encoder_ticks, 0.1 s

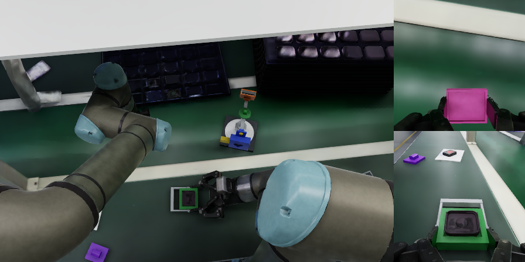R joints 69 -76 155 -148 -39 64, 320 -17 17, 8 81 -59, 100 -9 1, 67. L joints 66 -69 109 -131 -90 -32, 559 165 55, 0 0 -100, -16 99 0, 56. Camera 72 2 1024, 43 -5 -90, -11 -99 0
2830,1187,3807,360,1599,2781,67,2805,1264,3291,556,1020,1686,56

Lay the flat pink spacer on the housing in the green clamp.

2830,1187,3807,360,1599,2781,58,2801,1261,3293,556,1020,1691,46
